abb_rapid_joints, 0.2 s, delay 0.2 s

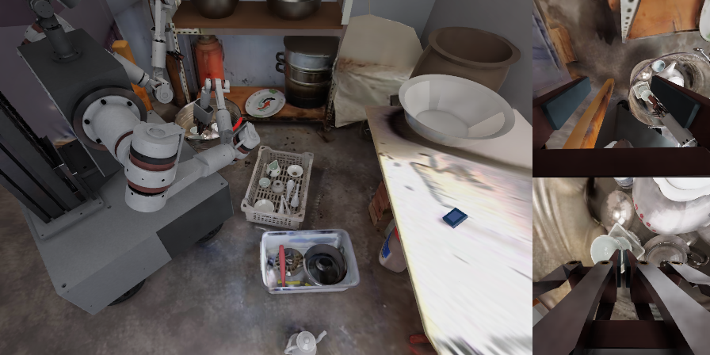R joints 153 -108 -153 -52 62 84 46, 381 190 227, -9 34 -94, 25 -90 -35, 4. L joints -127 -108 87 -119 39 153 -14, 406 403 444, -3 2 -100, 66 -75 -4, 78. Camera -87 -827 1166, 42 48 -77, 75 -66 0
T_ROB_R: MoveAbsJ [153.1,-108.1,-153.2,-52.3,62.2,84.3,45.5], vmax, fine, tool0;
T_ROB_R: g_MoveTo 4.1;
T_ROB_L: MoveAbsJ [-127.0,-107.9,87.1,-118.5,39.2,153.0,-14.4], vmax, fine, tool0;
T_ROB_L: g_MoveTo 78.2;

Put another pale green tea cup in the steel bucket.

T_ROB_R: MoveAbsJ [151.9,-108.6,-158.0,-49.8,62.9,79.4,45.7], vmax, fine, tool0;
T_ROB_R: g_MoveTo 0.0;
